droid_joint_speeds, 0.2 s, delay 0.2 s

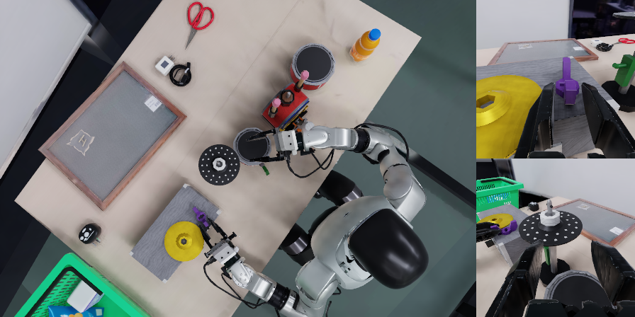R joints -35 -27 24 -21 44 39 10, 325 43 189, 52 84 -16, 85 -53 0, 50. L joints 27 22 24 -21 -29 2 -23, 258 271 109, 100 -7 -6, -7 -100 1, 25. Camera 257 149 1194, 7 -6 -100, -66 -75 0

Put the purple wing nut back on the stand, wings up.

[-0.04, 0.03, 0.01, 0.04, 0.01, 0.04, -0.01, 0.38, -0.01, 0.01, 0.01, 0.04, -0.03, -0.01, -0.04, 1.00]
